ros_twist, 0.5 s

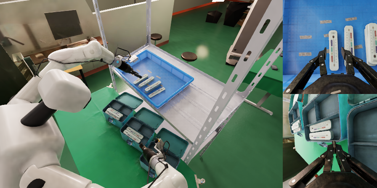R 425 -209 142, 18 68 -71, 11 -73 -68, 0. L 725 179 341, 67 -4 -74, -5 -100 1, 44. Camera 178 -517 1047, 44 54 -72, 77 -64 0

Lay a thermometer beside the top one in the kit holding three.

right_twist: {linear: {x: 0.000, y: 0.000, z: 0.000}, angular: {x: 0.00, y: 0.00, z: 0.00}}
right_gripper: {position: 0.000}
left_twist: {linear: {x: 0.020, y: -0.002, z: -0.039}, angular: {x: 0.00, y: -0.01, z: 0.00}}
left_gripper: {position: 0.044}
